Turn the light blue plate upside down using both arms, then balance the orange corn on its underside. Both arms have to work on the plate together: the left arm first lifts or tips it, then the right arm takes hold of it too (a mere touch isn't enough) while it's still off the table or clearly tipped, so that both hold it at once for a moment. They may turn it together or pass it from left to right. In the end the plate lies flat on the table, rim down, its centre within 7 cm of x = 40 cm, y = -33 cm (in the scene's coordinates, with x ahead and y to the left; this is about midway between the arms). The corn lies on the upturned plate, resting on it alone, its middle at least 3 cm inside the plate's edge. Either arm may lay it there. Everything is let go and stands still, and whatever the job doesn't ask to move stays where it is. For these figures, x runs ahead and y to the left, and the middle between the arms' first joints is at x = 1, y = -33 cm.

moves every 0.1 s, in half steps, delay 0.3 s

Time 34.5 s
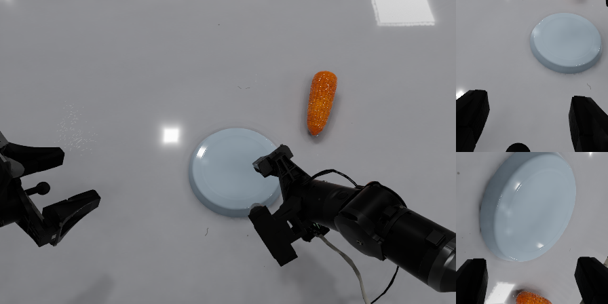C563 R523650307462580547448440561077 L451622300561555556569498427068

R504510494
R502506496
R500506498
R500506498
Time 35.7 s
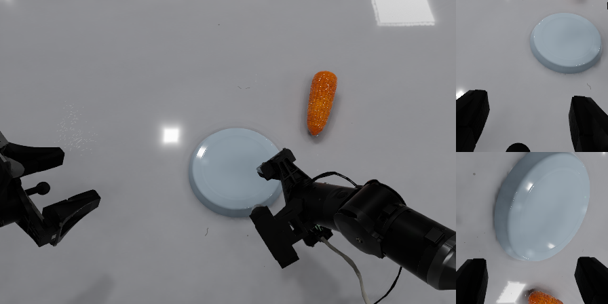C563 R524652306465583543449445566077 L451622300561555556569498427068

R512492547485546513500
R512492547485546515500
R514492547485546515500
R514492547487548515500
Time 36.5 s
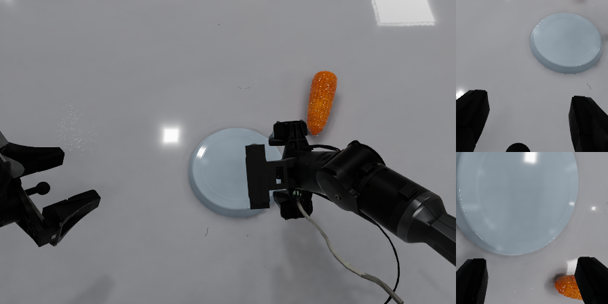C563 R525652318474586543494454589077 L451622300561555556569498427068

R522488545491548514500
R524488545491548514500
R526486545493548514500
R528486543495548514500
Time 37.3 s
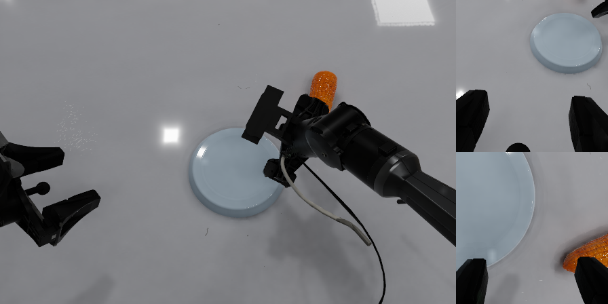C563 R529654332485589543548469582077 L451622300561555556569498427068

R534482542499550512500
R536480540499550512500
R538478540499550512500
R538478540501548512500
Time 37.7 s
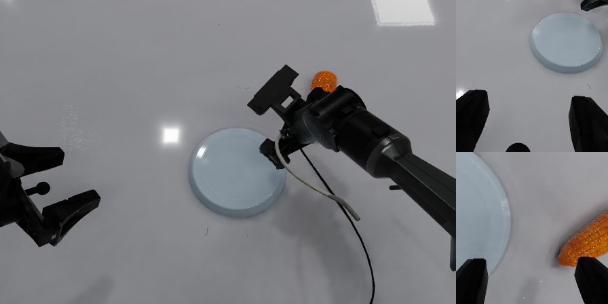C563 R532655339490590542571476566077 L451622300561555556569498427068

R540476540502548510500
R542476538504548510500
R542476536504550510500
R544474536506550510500
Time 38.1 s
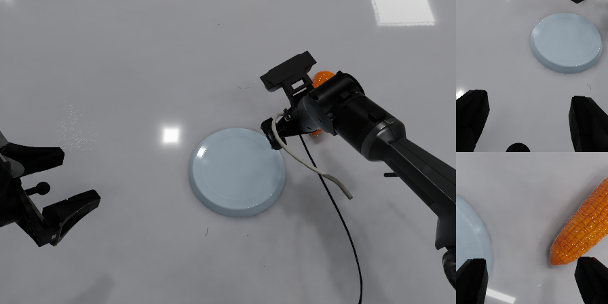C563 R536656345496591542588484544077 L451622300561555556569498427068

R544474536506550508500
R547472534506548508500
R545470528508542506500
R539468522508534504500
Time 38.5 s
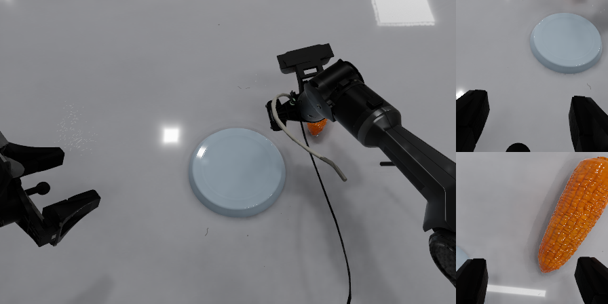C563 R541658351502591541598490518077 L451622300561555556569498427068

R535466520508528502500
R531466517508524502500
R533466516508522500500
R533466514508522500500
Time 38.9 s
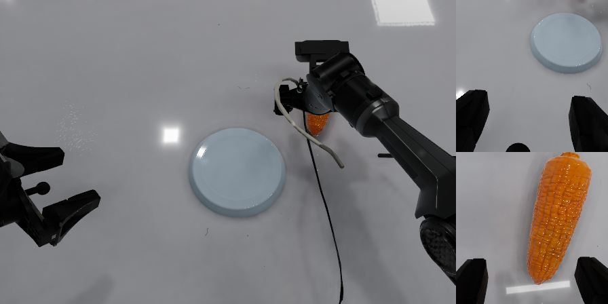C563 R545659355507591540600495495077 L451622300561555556569498427068

R530464511506514498500
R528462511506514498500
R528462511508514498500
R526462507508510496500
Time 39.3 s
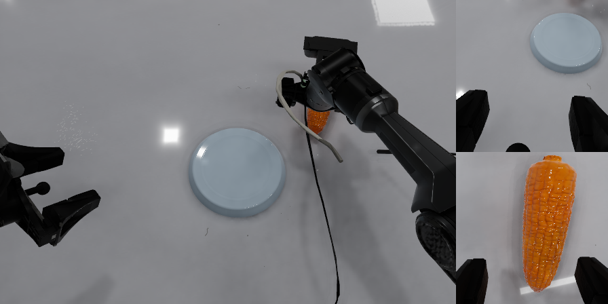C563 R547660357509591540598498482077 L451622300561555556569498427068

R524462505506506496500
R520460503506502494500
R520460503506502494500
R520460503506500494500
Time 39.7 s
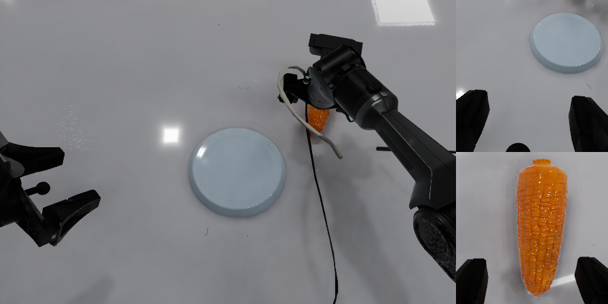C563 R548660358510591539597499476077 L451622300561555556569498427068

R518460503506500494500
R516462503506500496500
R510470502506500496500
R506482502
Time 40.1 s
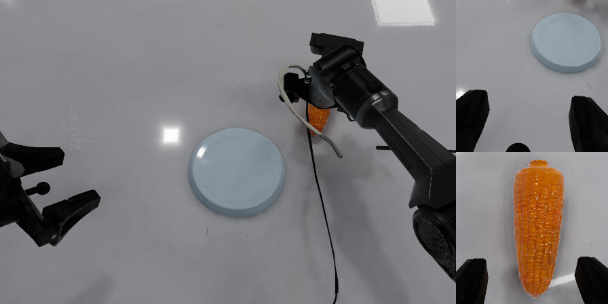C563 R549660358512591539597498475077 L451622300561555556569498427069

R502494500
hold
hold
hold
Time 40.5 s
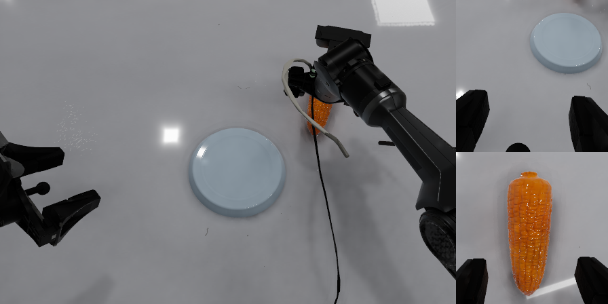C563 R551655359513590542597497475077 L451622300561555556569498427069

R501516512
R505530524
R508548534500502500500
R510558536
R507552532
R505542528502500502495
R503532524502500502495
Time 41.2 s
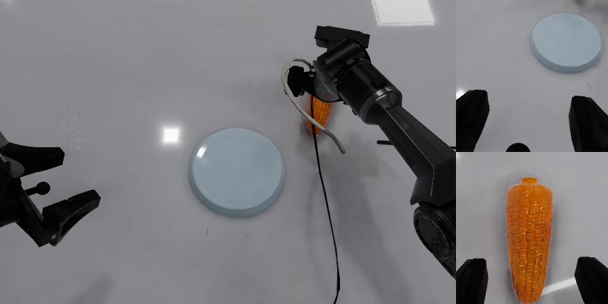C563 R552659361514590541597497474077 L451622300561555556569498427069

R501526522
R499522518
R499520516
R499516514
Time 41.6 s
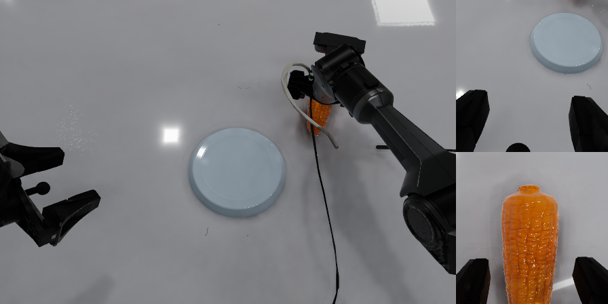C563 R553666365514590541596497474073 L451622300561555556569498427069

R501516514504498502490
R501516514504498502490
R501516514502498502494
R502516508500500500460
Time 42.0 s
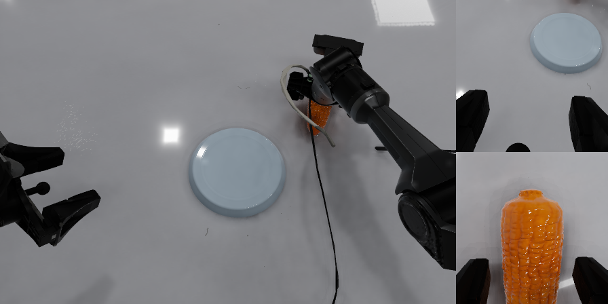C563 R553669366514590540596497473070 L451622300561555556569498427069

R500512506500500500460
R498504504502500502460
R498504504500500502460
R498506504500500502460
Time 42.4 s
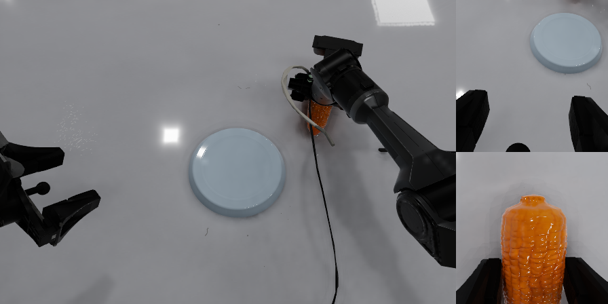C563 R554670367514590541596497474051 L451622300561555556568498427069

R500504504502500502460
R500504502
R500504502
R500504500
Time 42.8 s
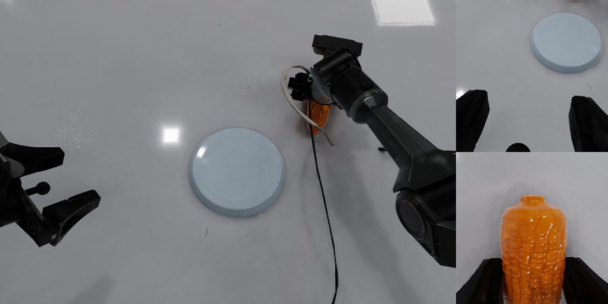C563 R553670368514590541597497474049 L451622300561555556568498427069

R500504498
R500504498
R500504498
R500504498
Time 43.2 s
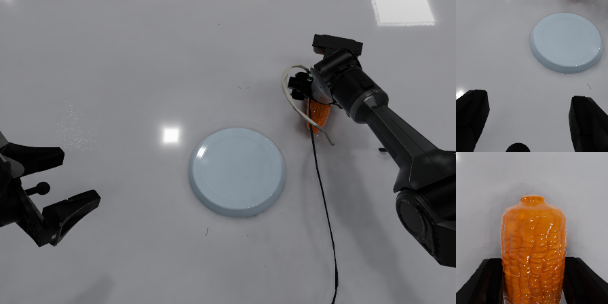C563 R553670368513590542597498474049 L451622300561555556568498427069

R500504498
R500504498
R500504498
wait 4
R497484488
R495466480
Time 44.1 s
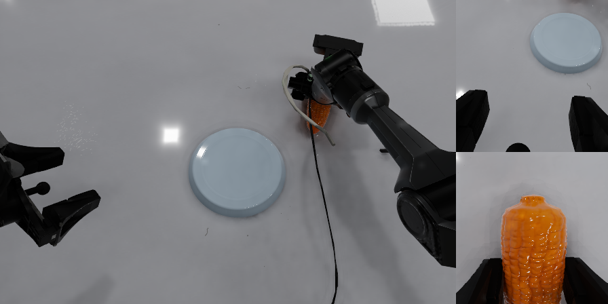C563 R553670368513590543597498474049 L451622300561555556568498427069

R483448467498498498490
R472430459500496500490
R448430456502490500490
R432440455504484502490
R422460454502482500490
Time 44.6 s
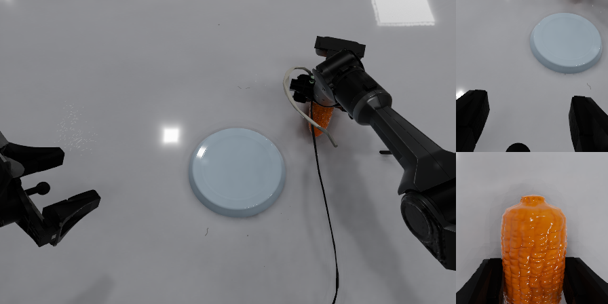C563 R554668365514590540596497473049 L451622300561555556568498427069

R418474452502480500490
R418480452502480500490
R418480450504478500490
R418478450506478502490
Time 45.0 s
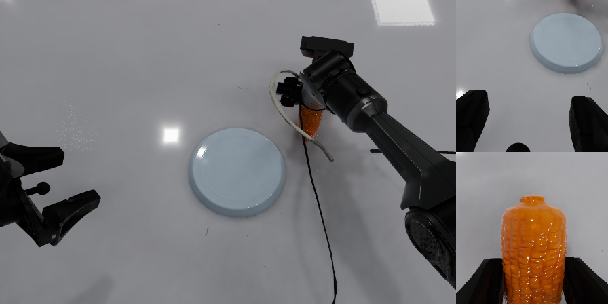C563 R544662358511590542598497480049 L451622300561555556568498427069

R418478450506478502490
R420478448506478502490
R424480449506478502490
R426480445506478502490
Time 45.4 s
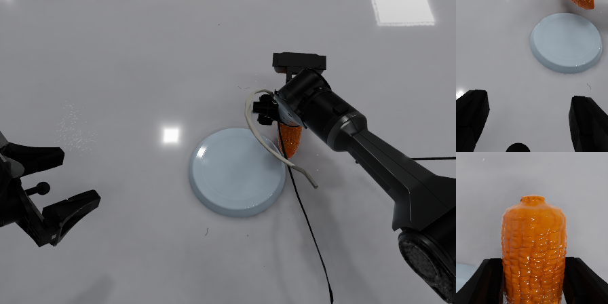C563 R533662349507591542600497491049 L451622300561555556568498427069

R426482443504478502490
R429482441504478502490
R434484443504478502490
R452484458504484502490
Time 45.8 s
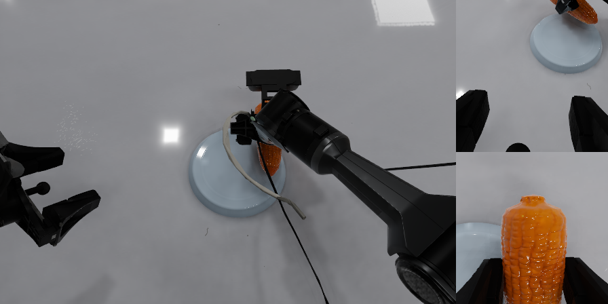C563 R522661340502591542600497502049 L451622300561555556568498427069

R457490466504486504490
R461494472504488504490
R463496476504488502490
R467502484504490502490
